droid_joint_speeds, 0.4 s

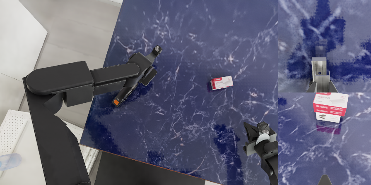R joints 14 31 -2 -116 -36 23 51, 328 -229 128, 62 44 -65, 58 -82 -1, 0. L joints 61 -34 -95 89 79 31 -65, 431 170 53, 0 -1 -100, -45 -89 1, 11. Camera 227 126 1111, 13 3 -99, 24 -97 0

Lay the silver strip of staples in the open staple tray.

[0.00, 0.00, 0.00, 0.00, 0.00, 0.00, 0.00, 1.00, -0.03, 0.01, 0.00, -0.05, -0.01, -0.02, 0.03, 0.95]
